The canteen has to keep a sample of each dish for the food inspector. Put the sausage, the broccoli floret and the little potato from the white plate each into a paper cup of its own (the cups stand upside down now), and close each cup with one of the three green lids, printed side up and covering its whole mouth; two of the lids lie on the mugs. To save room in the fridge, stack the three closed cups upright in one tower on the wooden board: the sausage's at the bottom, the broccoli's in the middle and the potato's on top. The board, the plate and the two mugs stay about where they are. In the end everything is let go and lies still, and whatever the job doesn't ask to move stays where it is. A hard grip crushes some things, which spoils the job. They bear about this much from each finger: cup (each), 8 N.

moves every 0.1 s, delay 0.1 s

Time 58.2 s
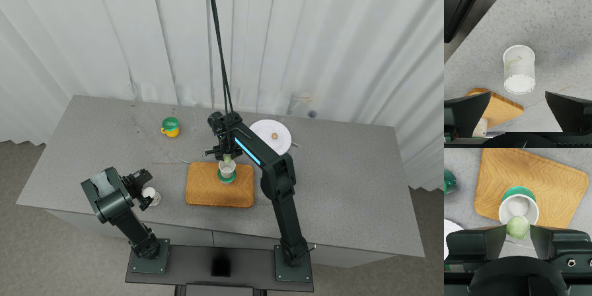C559 R503735375500600496403499474032 L421765356534587535432497573085

R500507496498501500490 L495501497500496499500
R500507496 L495502497500496499500
R500504496498501499504 L497501498500497499500
R501502496
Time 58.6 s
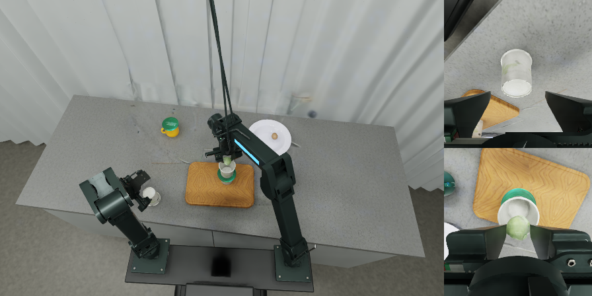C559 R503738374500600495403499474032 L418765355532587537429496570085

R501500497499501499490 L501500499
R501499497 L502500499
R501499497499501500504 L502500498
R501499497 L502500499
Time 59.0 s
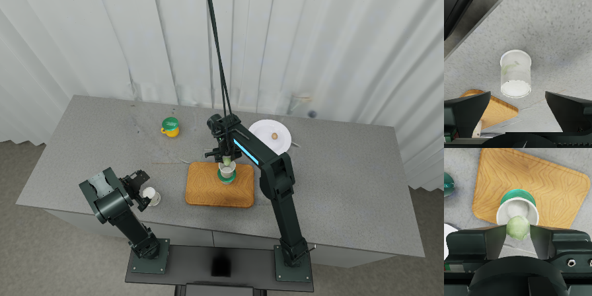C559 R503738374500600495403499475032 L418765355532587537429496570085

R502499498499501500490
R502499498
R501499499500501500504
hold
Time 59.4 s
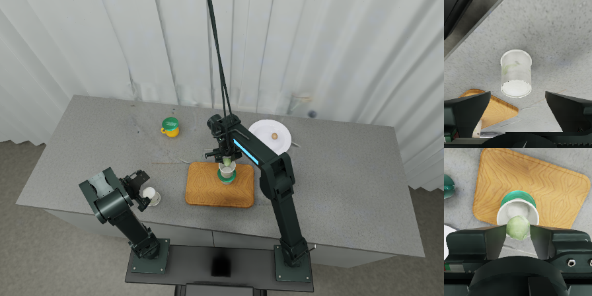C559 R503739374501600494403499475032 L418765355532587537428497570085

R500498500500500500490
R500498500
R500498501500500500504
hold
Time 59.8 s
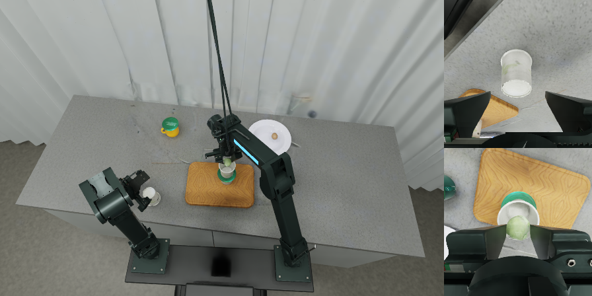C559 R503738373501600493403499476032 L418765355533587537428497570085

R500500501500500500490
hold
R500501500500500500504
R500504501 L503507503
